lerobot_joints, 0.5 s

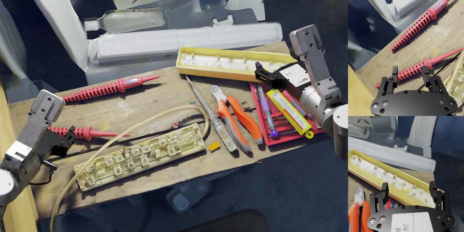R joints -7 21 -2 -125 29 61 -12, 463 -243 103, 80 7 -59, 11 -99 3, 70. L joints -13 55 22 -114 -32 55 -22, 459 214 93, 56 -36 -75, -66 -73 -14, 42. Camera 179 61 961, 26 -8 -96, -29 -96 0
{"right_j1.pos": -7.4, "right_j2.pos": 20.9, "right_j3.pos": -1.5, "right_j4.pos": -124.6, "right_j5.pos": 28.6, "right_j6.pos": 60.6, "right_j7.pos": -12.1, "right_grip.pos": 100, "left_j1.pos": -13.3, "left_j2.pos": 54.7, "left_j3.pos": 21.6, "left_j4.pos": -113.8, "left_j5.pos": -32.2, "left_j6.pos": 54.9, "left_j7.pos": -22.1, "left_grip.pos": 60}

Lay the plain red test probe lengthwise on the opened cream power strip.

{"right_j1.pos": -7.4, "right_j2.pos": 20.9, "right_j3.pos": -1.5, "right_j4.pos": -124.6, "right_j5.pos": 28.6, "right_j6.pos": 60.6, "right_j7.pos": -12.1, "right_grip.pos": 100, "left_j1.pos": -37.7, "left_j2.pos": 59.9, "left_j3.pos": 44.2, "left_j4.pos": -103.4, "left_j5.pos": -17.9, "left_j6.pos": 45.4, "left_j7.pos": -48.5, "left_grip.pos": 60}
